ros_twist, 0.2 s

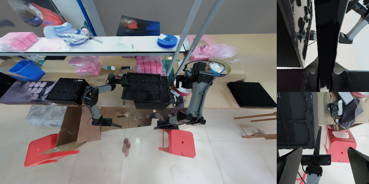R 271 -407 1168, 45 -1 -89, -2 -100 1, 86. L 349 53 1073, -1 -100 -1, 5 -1 100, 9. Camera -83 -80 1740, 46 5 -88, 5 -100 -4

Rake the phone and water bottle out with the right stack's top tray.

right_twist: {linear: {x: 0.003, y: -0.001, z: -0.001}, angular: {x: 0.00, y: 0.00, z: 0.00}}
right_gripper: {position: 0.087}
left_twist: {linear: {x: 0.000, y: 0.000, z: 0.002}, angular: {x: 0.00, y: 0.00, z: 0.00}}
left_gripper: {position: 0.000}
